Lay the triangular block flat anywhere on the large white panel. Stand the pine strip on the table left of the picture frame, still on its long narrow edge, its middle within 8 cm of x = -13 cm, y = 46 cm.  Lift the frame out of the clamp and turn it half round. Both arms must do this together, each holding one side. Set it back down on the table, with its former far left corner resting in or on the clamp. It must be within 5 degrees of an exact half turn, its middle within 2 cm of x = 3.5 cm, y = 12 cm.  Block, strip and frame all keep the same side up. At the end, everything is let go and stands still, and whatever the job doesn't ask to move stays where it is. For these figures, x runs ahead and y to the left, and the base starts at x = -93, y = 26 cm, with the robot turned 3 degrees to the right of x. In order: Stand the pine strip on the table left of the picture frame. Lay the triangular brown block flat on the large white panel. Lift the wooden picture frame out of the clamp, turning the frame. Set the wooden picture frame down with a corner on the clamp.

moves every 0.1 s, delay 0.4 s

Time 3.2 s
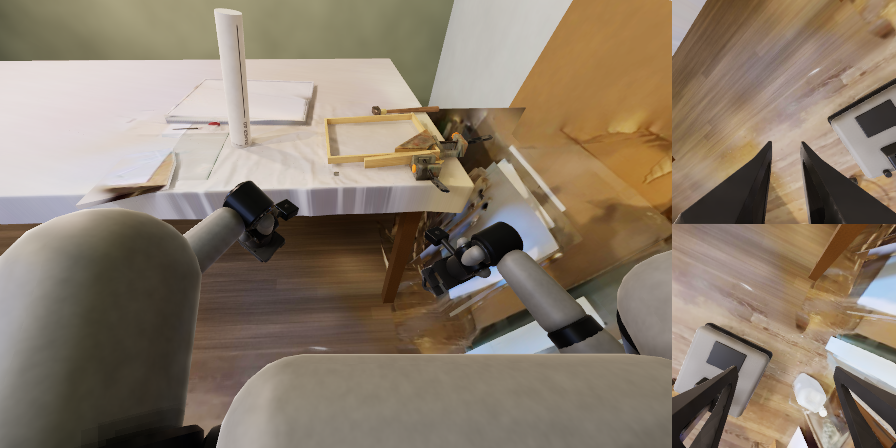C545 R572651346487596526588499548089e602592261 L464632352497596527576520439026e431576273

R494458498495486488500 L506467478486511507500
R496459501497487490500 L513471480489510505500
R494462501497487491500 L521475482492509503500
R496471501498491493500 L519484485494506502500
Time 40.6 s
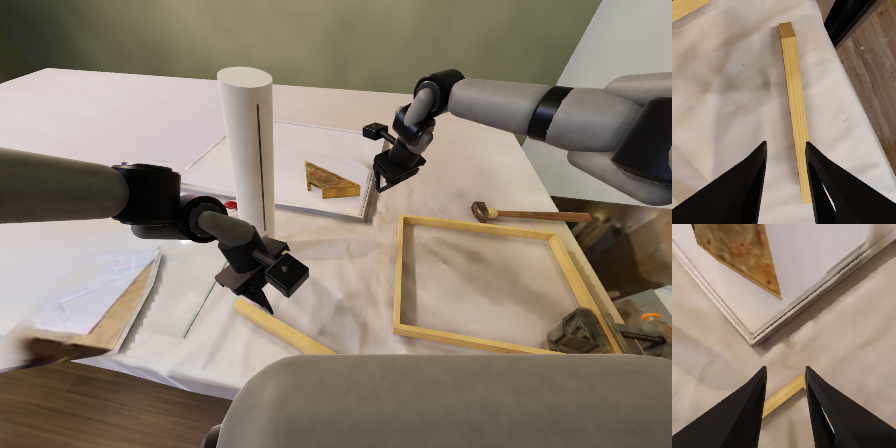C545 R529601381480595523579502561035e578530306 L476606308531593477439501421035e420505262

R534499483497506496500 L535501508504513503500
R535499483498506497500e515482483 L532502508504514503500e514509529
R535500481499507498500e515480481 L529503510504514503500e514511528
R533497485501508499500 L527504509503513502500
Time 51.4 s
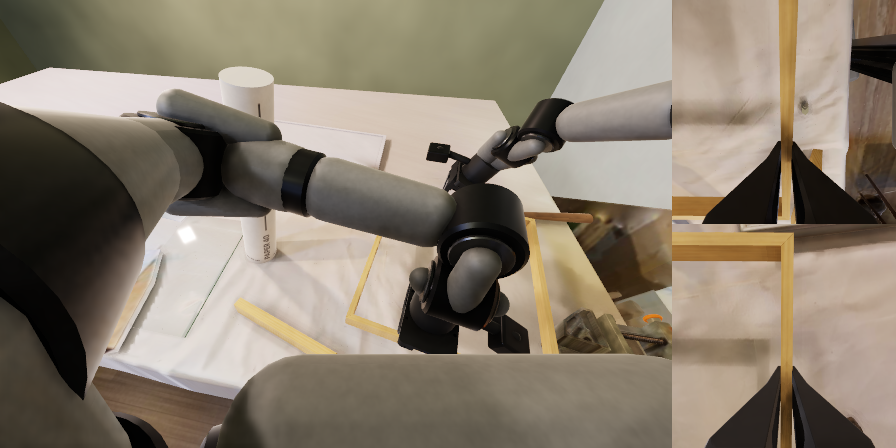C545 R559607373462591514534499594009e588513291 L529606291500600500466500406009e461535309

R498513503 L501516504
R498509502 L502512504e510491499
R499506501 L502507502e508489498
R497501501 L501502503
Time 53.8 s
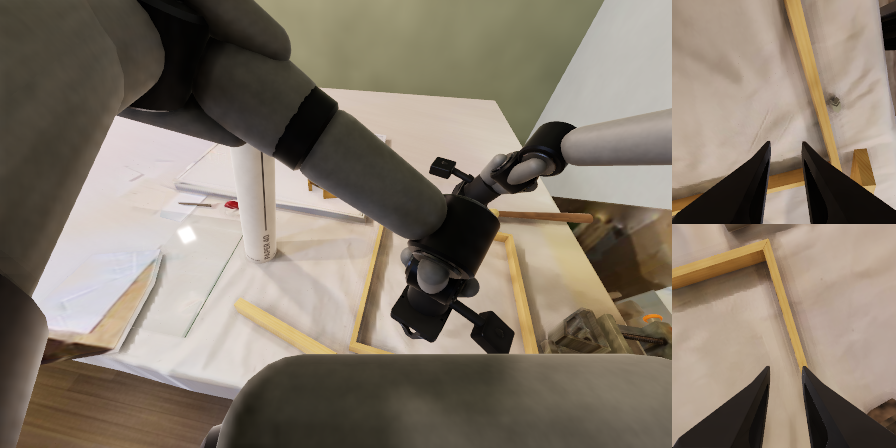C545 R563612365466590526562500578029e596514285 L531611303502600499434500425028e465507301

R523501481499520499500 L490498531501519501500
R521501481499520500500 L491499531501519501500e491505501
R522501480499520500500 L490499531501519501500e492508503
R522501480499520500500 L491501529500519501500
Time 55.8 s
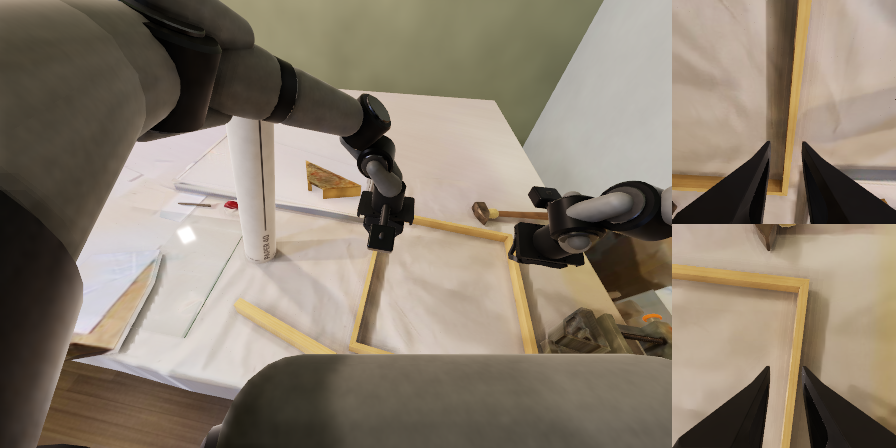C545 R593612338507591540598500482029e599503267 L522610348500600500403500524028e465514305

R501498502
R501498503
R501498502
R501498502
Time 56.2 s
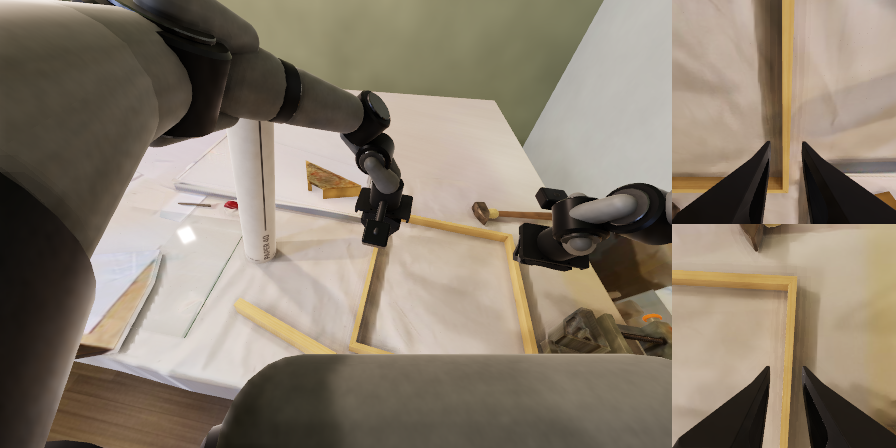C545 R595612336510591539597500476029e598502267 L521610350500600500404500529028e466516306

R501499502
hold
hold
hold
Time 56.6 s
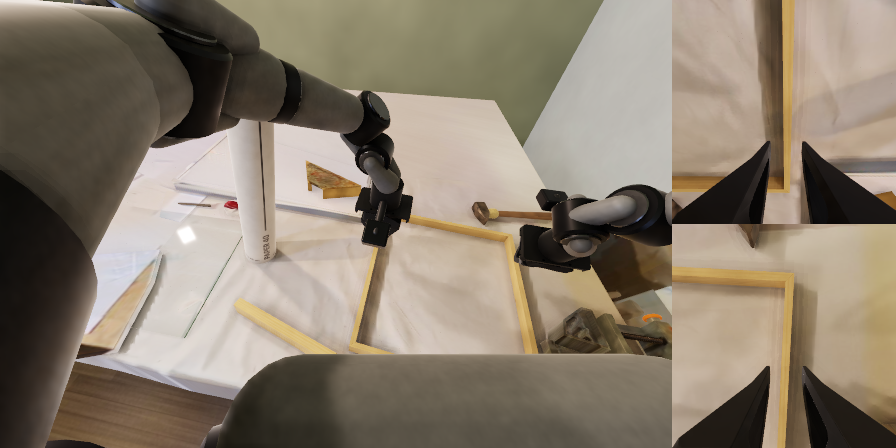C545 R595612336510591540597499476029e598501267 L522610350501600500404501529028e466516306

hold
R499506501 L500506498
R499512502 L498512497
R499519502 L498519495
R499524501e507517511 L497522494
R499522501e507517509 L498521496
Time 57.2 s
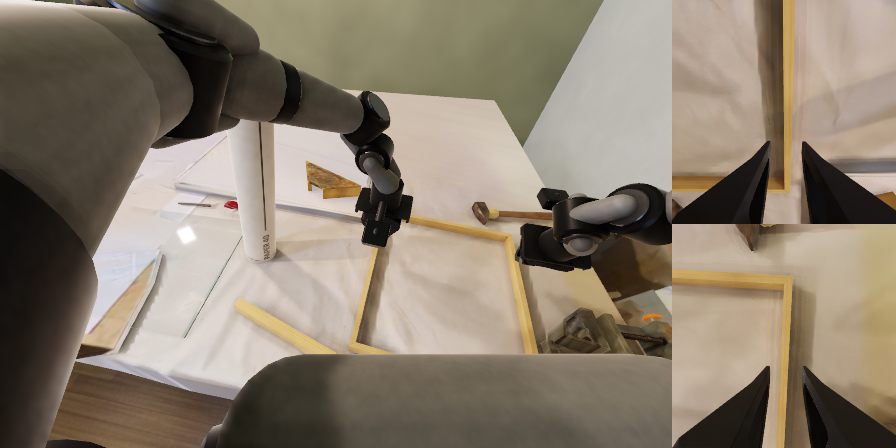C545 R595612337511591540597499476029e598502268 L522610350501600500405501530028e466517306

R501519498 L500517497
R504512497 L500512499
R503509497 L501509499
R501505499 L500505501
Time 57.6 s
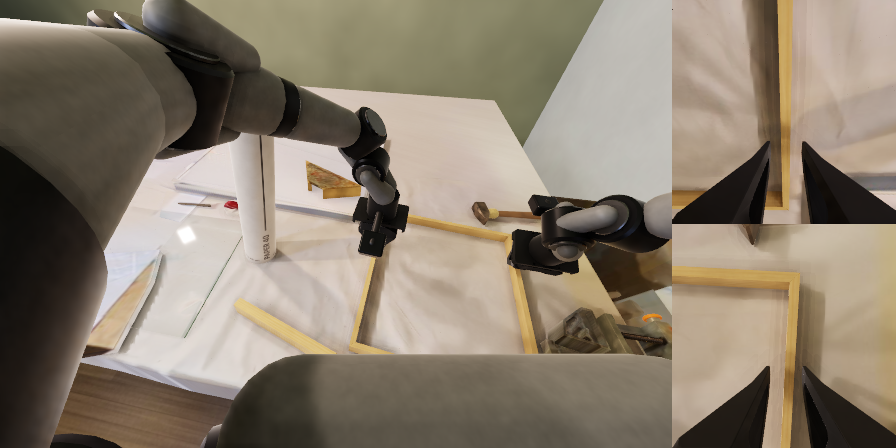C545 R594618339509591541597501477029e598505272 L521616349501600500405501530028e465519307

R501503499 L500502501
R501502499499499500471 L499501501500499501471
R501501499500500500471 L499501501500499501471
R501501499500500500484 L499501501500500501485
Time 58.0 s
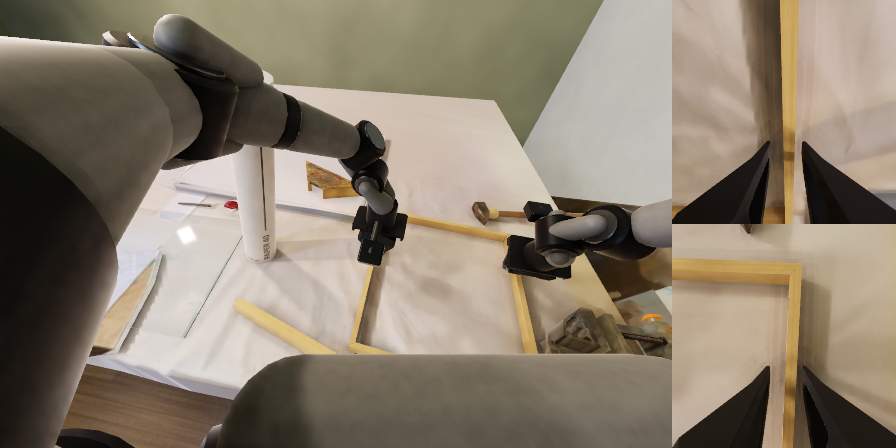C545 R594622339510591541597501476030e599508274 L521621348502600499405502530028e465522307

R500502498499500500492 L501500500500500500492
R499501499499499500492 L501500500500500500492
R500501498499500500492 L501500499500500500492
R499493499e502498494 L500493499
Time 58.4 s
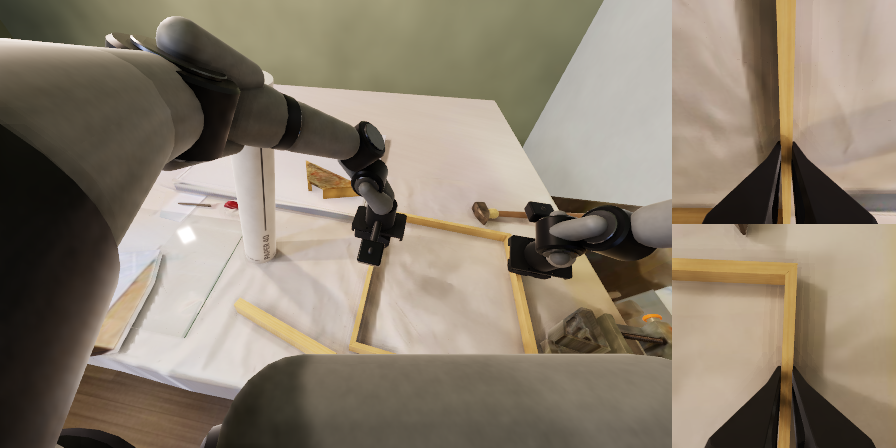C545 R595622339510591541597500476009e599507273 L520621348501600500404501530009e465521307

R500486500 L500485500
R499472498 L499470501
R498459500 L500457502
R497461503 L499461502
R497471503 L498471502
R496486500 L498486499
R497494499 L499494499
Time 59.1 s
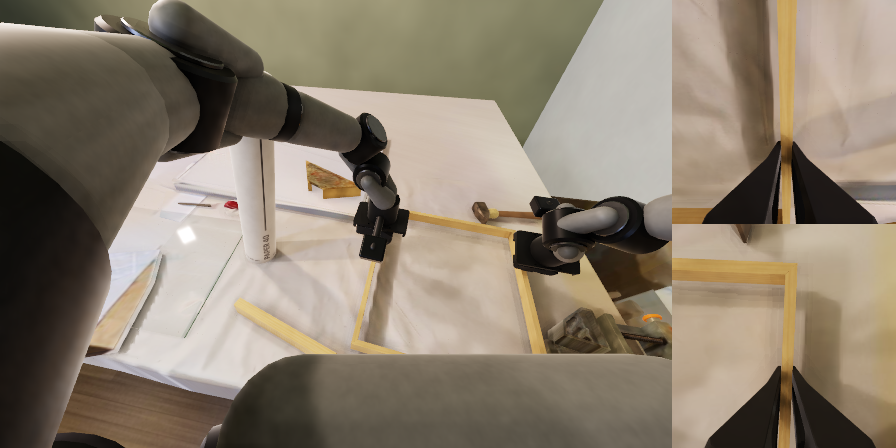C545 R596616338511591540597499475009e599505271 L521615348501600499404501529009e465519306

R497498499 L499497499
R497498499 L498497499
R497498499 L498497499
R497498500 L499497499
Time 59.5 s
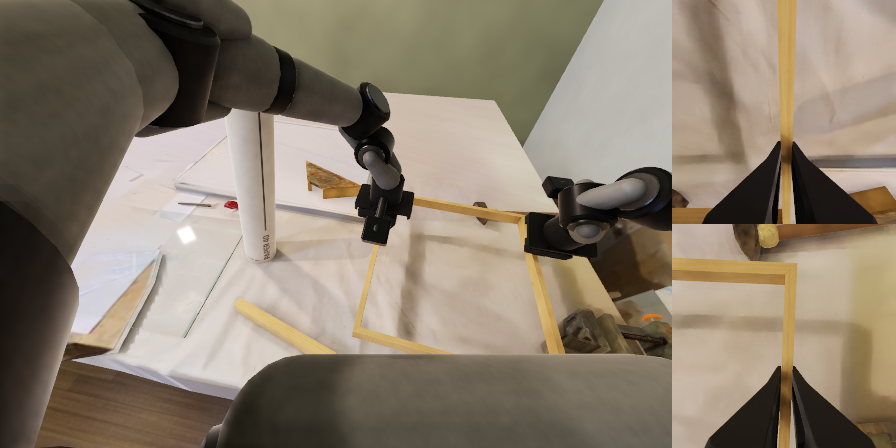C545 R596607339511591541597499475009e597500266 L521606348501600500404501529009e465513304

R498499499 L499498500
hold
hold
hold
hold
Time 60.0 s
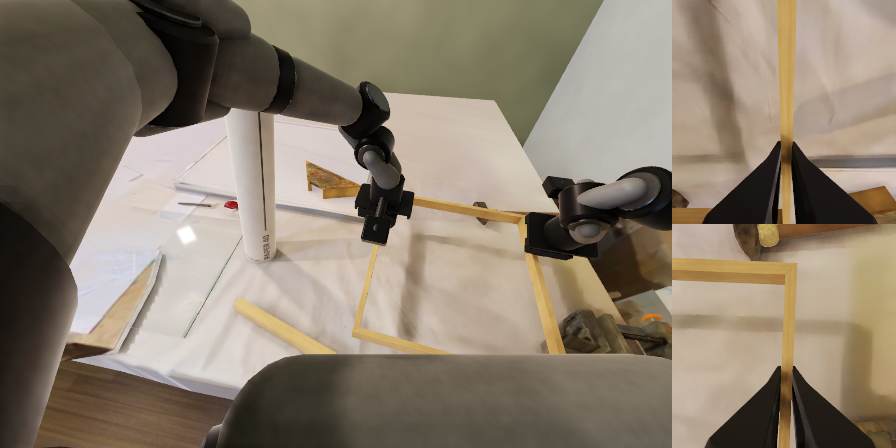C545 R596607339511591541597499475009e597499265 L521606348501600500404501529009e465513304

R499500505500496500492 L499500496500497500492
R499500511500493500492 L498500492500493500492
R498500521500488500492 L499499485500487500492
R496500528500484500492e505512512 L497499481500482500492
R492500531500481500492e507515513 L498499478500481500492
R493502528500482501492 L499499477499481500492
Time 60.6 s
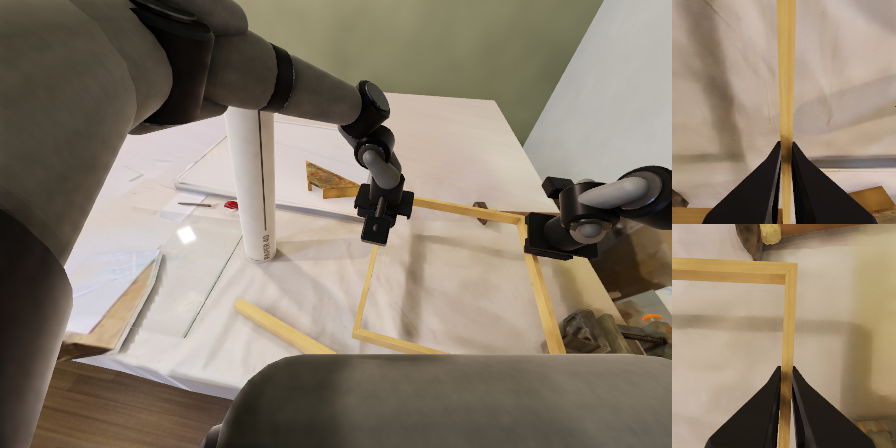C545 R596607339509591540598500479009e597500266 L521606346501600499403501526009e463511303

R493505523499483501492 L503500475499481500492
R489501528500482501492 L503499476500480500492
R485500528501481500492 L504499476500481500492
R484500526500481500492e496509517 L505499476500481500492
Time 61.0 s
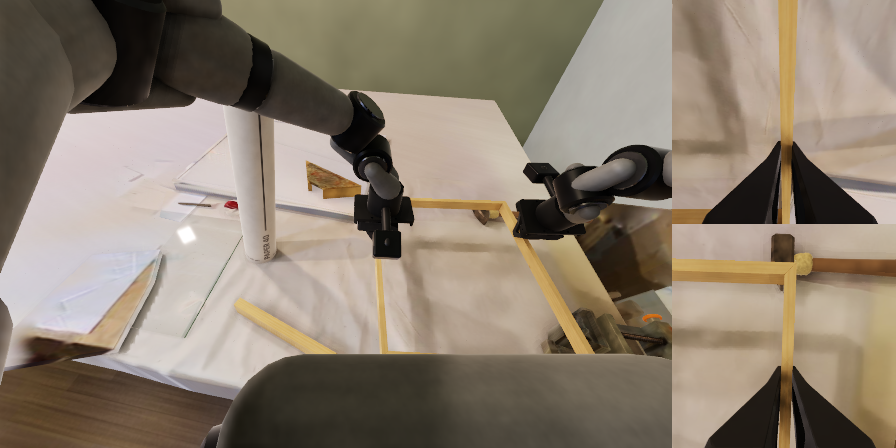C545 R594606350499591540600500503009e597503271 L519606338500600499400500500009e459506299

R482500524500481500492e496509516 L508499476499480500492
R482502521500482501492 L510500475499481500492e499498498
R482503519500482501492 L512500475500481500492e501500501
R480501520501481501492 L515500477500480499492
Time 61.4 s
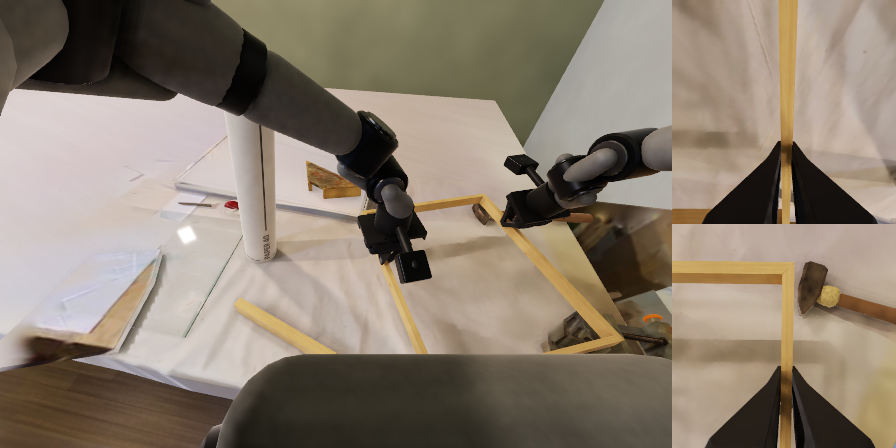C545 R590606360488592538596500529009e595505277 L522605327500600499404500473009e458501296

R478500519501480500492 L517501479500480499492
R479500516501480500492 L520501479500480499492
R478500514501480501493 L522501479500481499492
R476501512501480501493 L522501480500480499492
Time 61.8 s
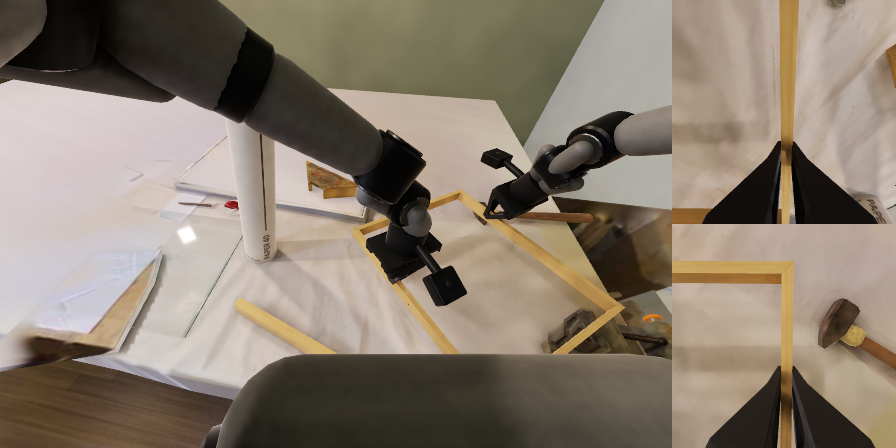C545 R583607365478592531585502552009e592507283 L525605317499600497415498448009e459500295

R475501510501480501493 L524502480500480499492
R475501508501480501493 L526502481500481499492
R477501505500480502493e497507508 L528501483500481499492
R477501504500480502492e498507507 L530501484500481499492
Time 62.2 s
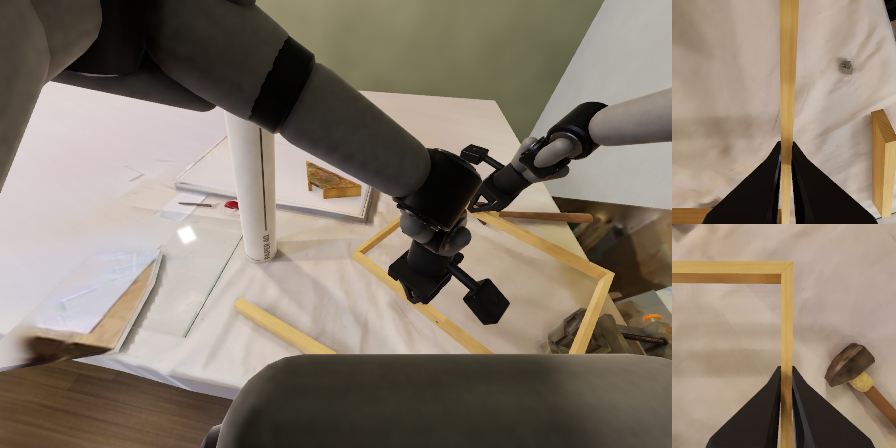C545 R575607370470593524568503573009e588508288 L533604307501600496432498427009e464503299

R477501500501481502492 L531502485500481499492
R479502497500481501492 L532502485500482499492
R482501497500484501492 L529502489500484500492
R485502497500486501492 L525501492500486500492e530498496
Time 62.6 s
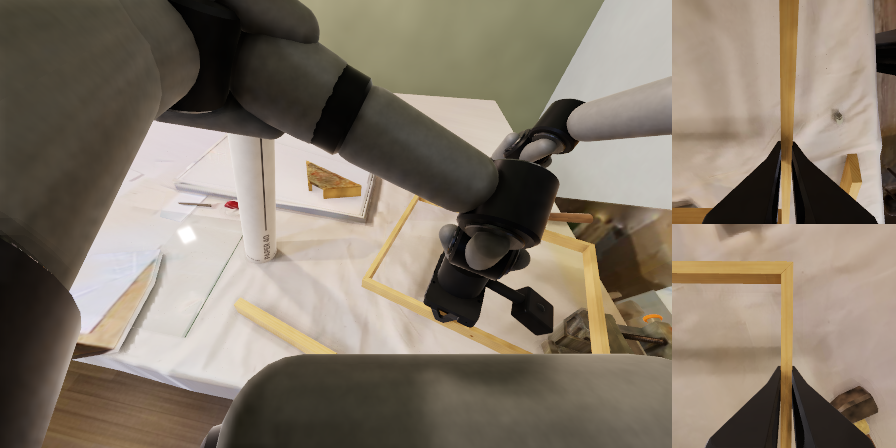C545 R567607371465592515548504588009e585510291 L541604301501600496452497412009e471512304

R489501498500490501492 L517501495500491500492e523479491
R491500500501493501492 L511500500502494500492
R495502503502497501492 L505504502502497501492
R496505503 L503508503e510487493
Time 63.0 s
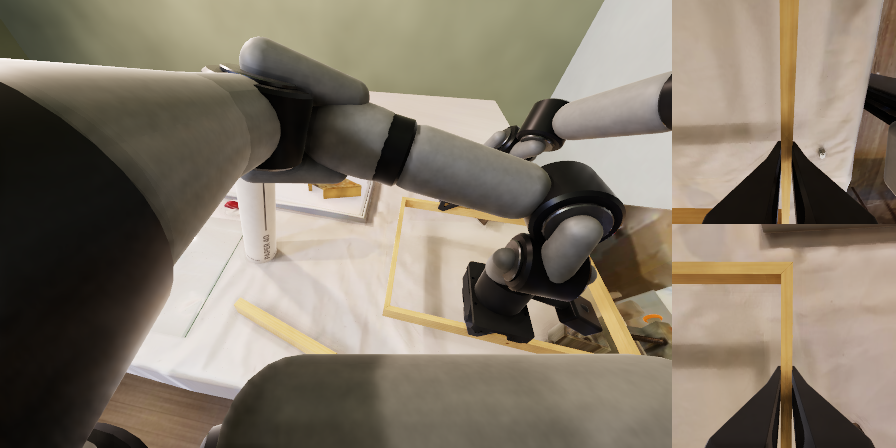C545 R559608369462593504523505597009e584511293 L554604294503600495477496403009e482525309

R498513503 L501515503e510487492
R497520502 L500519503
R497522502 L500521503
R498521503 L502521503e510500496
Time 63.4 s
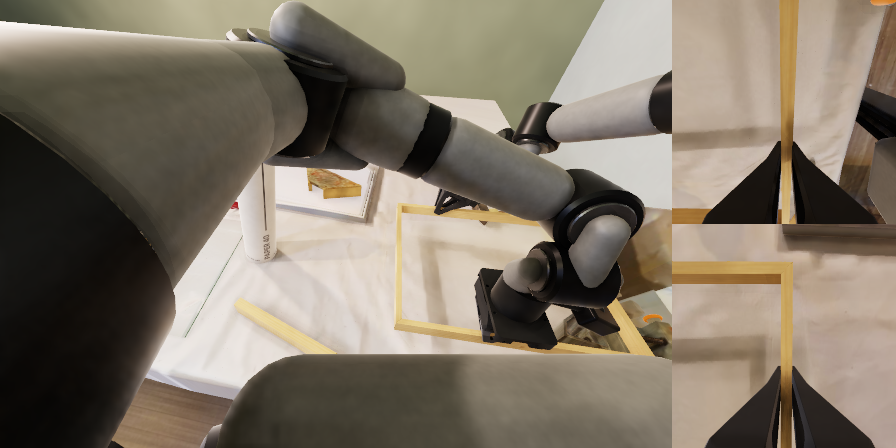C545 R558609369462593502518505598009e583512294 L556605294503600496482497402009e488520306

R498517503 L501518503e510496495
R498513503 L501513502
R497507505 L500509504
R497505505 L501507504
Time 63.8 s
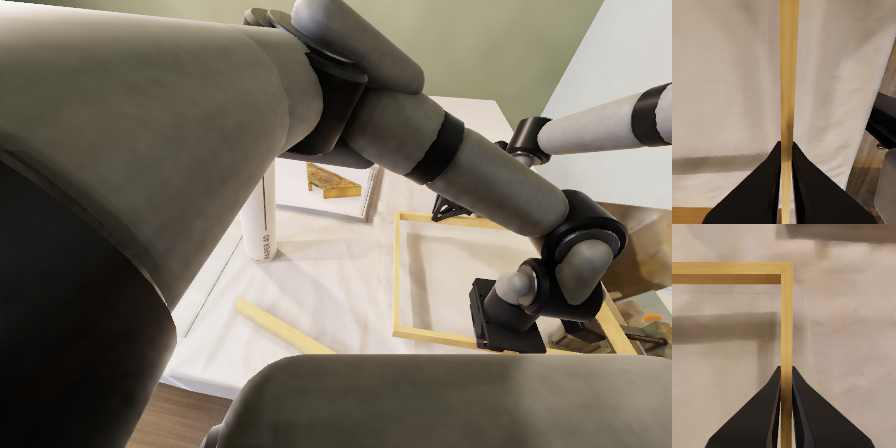C545 R557616368462593502517505598009e583515295 L556611293503600496483496402009e491518305

R497504504 L501505504e505495496
R498502504 L501503503e504494496
R497500503501500501520 L501501503501500500520
R497500503501499501520 L500501504501500500520
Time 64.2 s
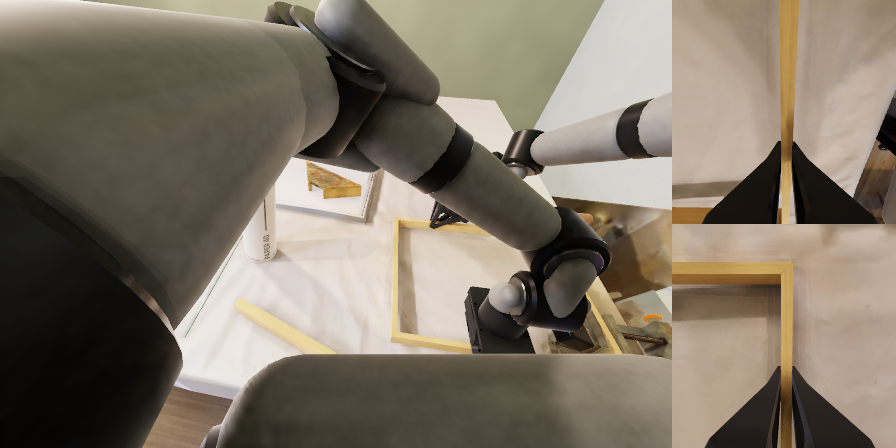C545 R557620368462592502517505598009e583518297 L556616293502600496482496402009e494517304

R497500503501499501517 L500501503501500500517
R500500502 L499501502
R502501501 L500500502
L500500503
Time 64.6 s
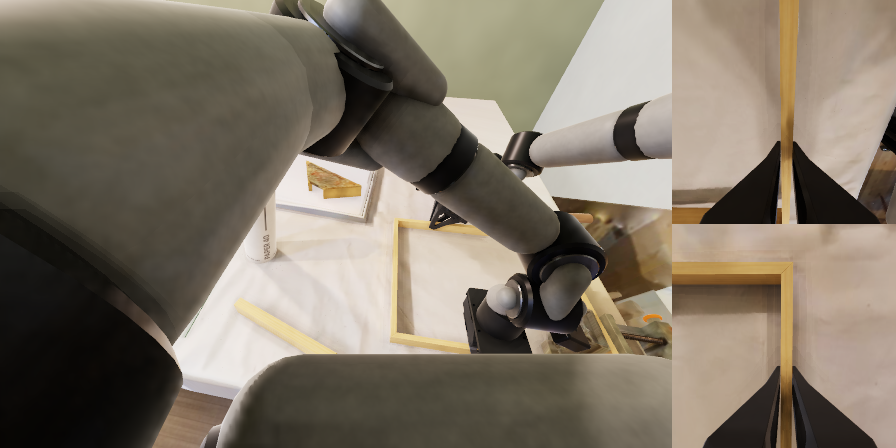C545 R557621369462592502517505598018e582519297 L556617293503600496482497402017e495517303

Re505502498
R501493500e506497496 L496494501
R502487498 L492487502
R510477497 L485475502
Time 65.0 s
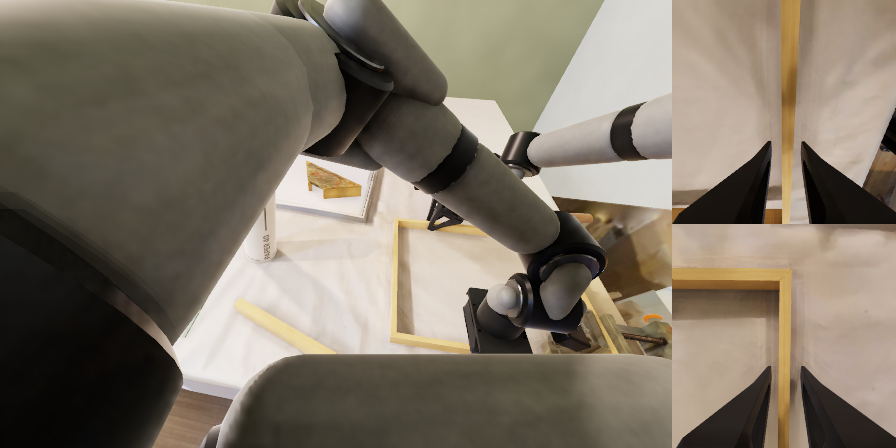C545 R557621369461592503517504598027e582519298 L556617294503600496482497402027e494516303

R512466499 L476467506e473470494
R508468501 L478471506e477471492
R506476501 L483479507
R504489499 L491490503
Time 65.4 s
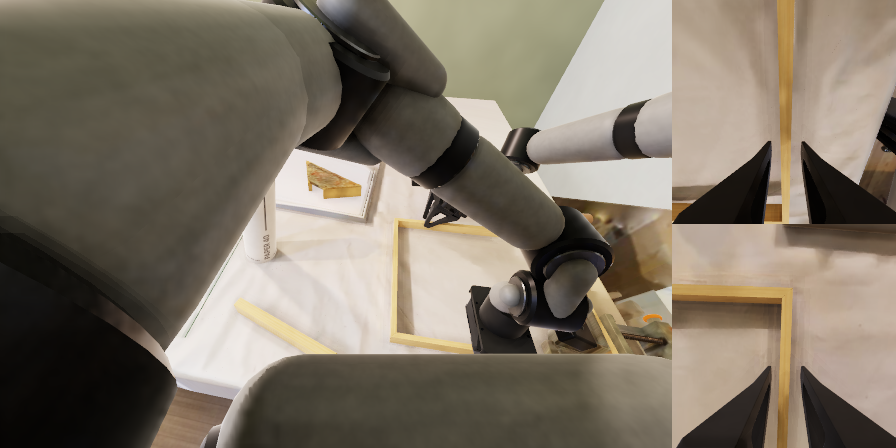C545 R555617369460591502515504599027e583517296 L555612293504600497481497402027e492513302

R502497498 L496496500
R502501498 L498499499
R502501498 L498499499
L498499499
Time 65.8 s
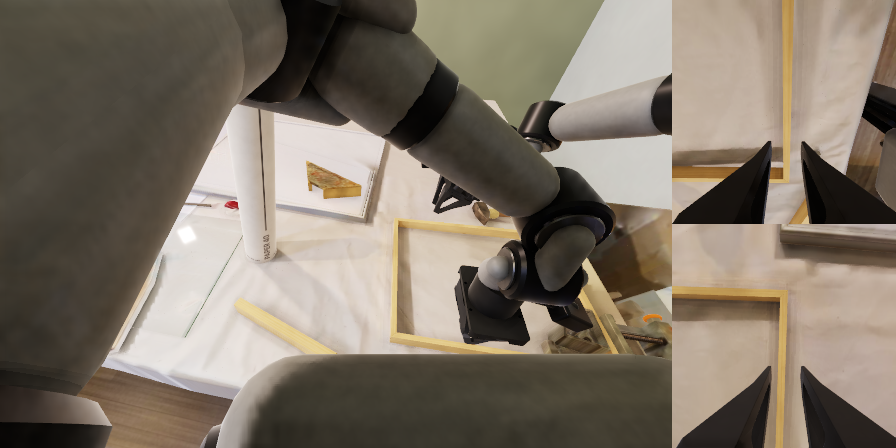C545 R557607370460592503515503599027e584512293 L549604295504600497482498402027e485506301

L498499499
hold
hold
hold
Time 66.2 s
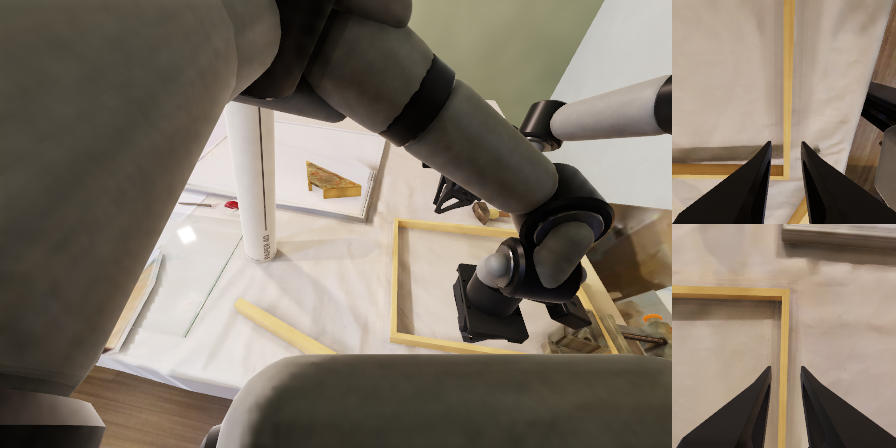C545 R557607370460592503515504599027e584512293 L549604295504600497482498402027e485505300

hold
hold
hold
hold
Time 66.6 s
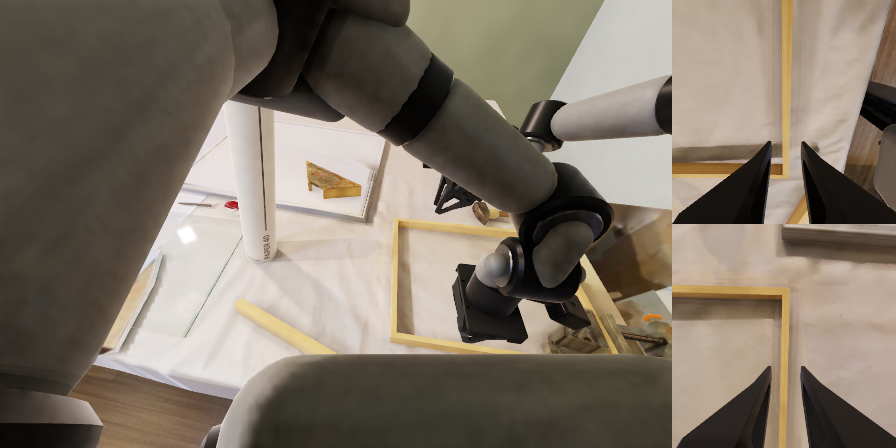C545 R557607369460592503516504599027e585512293 L548604295503600497482497402027e484505300

hold
hold
hold
hold
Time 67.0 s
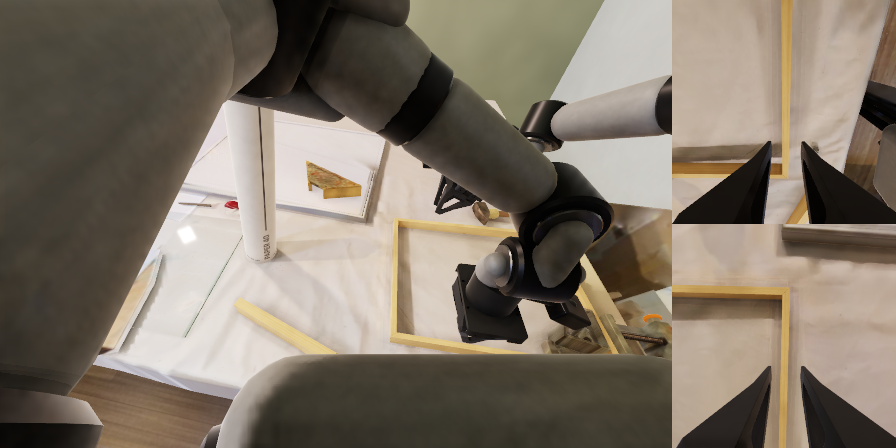C545 R557607369460592503516504599027e585512293 L548604295503600496482497402027e484505300

hold
hold
hold
hold
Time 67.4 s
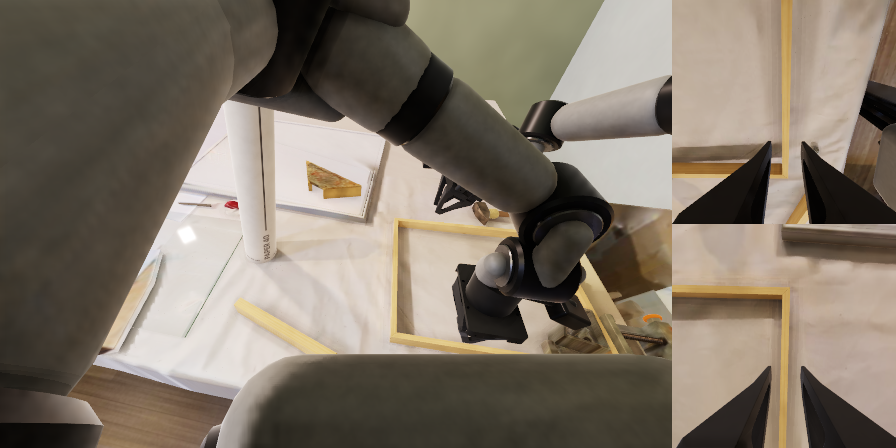C545 R557607369460592503516504599027e585512293 L548604295503600496482497402027e484505300

done
